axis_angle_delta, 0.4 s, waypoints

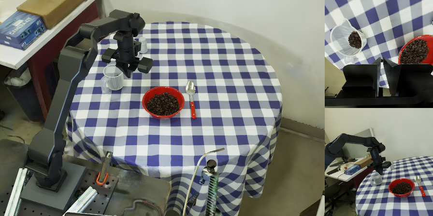R 476 -58 122, 1 1 -100, -8 -100 -1, 4. Camera -320 -432 903, 64 19 -74, 28 -96 -1

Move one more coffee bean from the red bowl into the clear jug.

position: 2.1 8.6 0.0; rotation: -0.04 -0.17 0.98 7.7; gripper: 0.0
